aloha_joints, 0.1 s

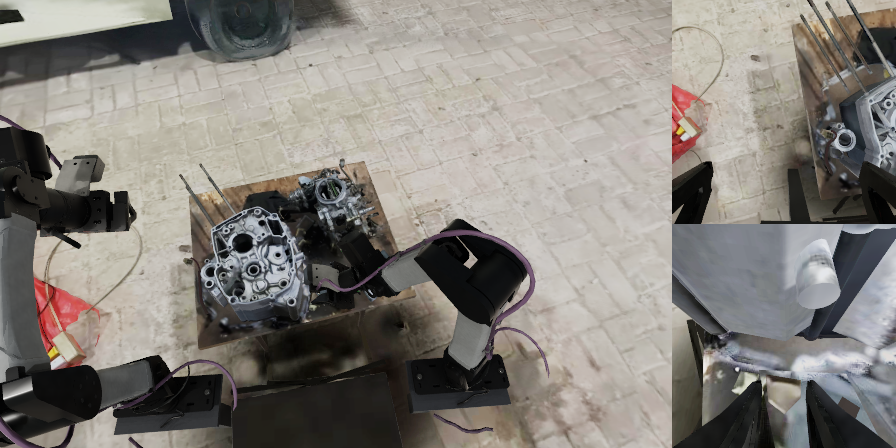R joints 40 103 34 16 -35 -37, 203 -12 17, 0 76 -65, 100 0 -1, 28. L joints 14 74 91 -80 6 11, 271 360 303, 46 1 -89, 2 -100 0, 90. Camera -118 -36 872, 52 -4 -85, -7 -100 0
[0.237, 1.297, 1.581, -1.389, 0.100, 0.200, 1.00, 0.701, 1.803, 0.587, 0.281, -0.619, -0.654, 0.31]

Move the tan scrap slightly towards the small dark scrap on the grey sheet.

[0.237, 1.297, 1.581, -1.389, 0.100, 0.200, 1.00, 0.717, 1.794, 0.607, 0.232, -0.580, -0.651, 0.31]
